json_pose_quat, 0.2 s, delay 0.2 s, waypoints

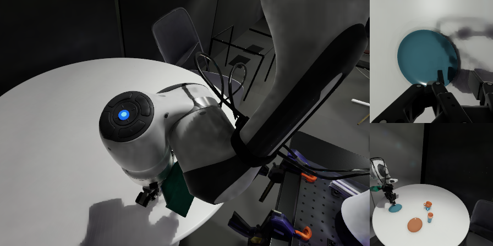R 494 153 34, 3 -30 -95, -4 95 -30, 39. Camera 344 403 537, 28 -67 -69, -88 -46 9
{"arm": {"position": [0.494, 0.153, 0.034], "rotation": [0.012, -0.020, 0.988, -0.151], "gripper": 0.039}}

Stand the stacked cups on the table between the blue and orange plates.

{"arm": {"position": [0.505, 0.072, 0.113], "rotation": [0.002, -0.020, 0.988, -0.153], "gripper": 0.070}}
